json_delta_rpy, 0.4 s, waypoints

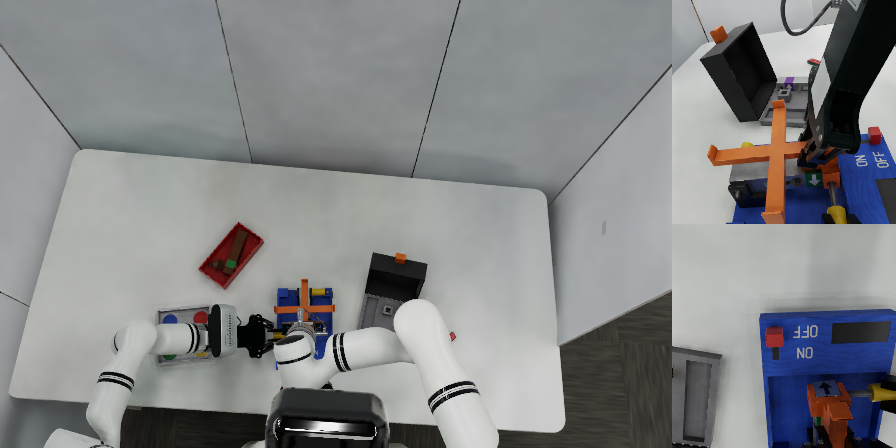R 314 56 87, 38 3 -92, -8 100 -1, 14. L 290 116 56, 20 -73 -66, -98 -8 -21, 15. Camera 53 -22 1323, 37 2 -93, 6 -100 0

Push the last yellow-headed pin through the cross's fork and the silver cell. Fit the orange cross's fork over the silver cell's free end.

{"right": {"position": {"x": 0.3, "y": 0.5, "z": 0.0}, "rotation": {"roll": 0.2, "pitch": -0.1, "yaw": -0.2}, "grip": 0.00}, "left": {"position": {"x": 1.1, "y": -13.2, "z": 1.0}, "rotation": {"roll": -0.3, "pitch": -0.1, "yaw": -0.2}, "grip": 0.16}}
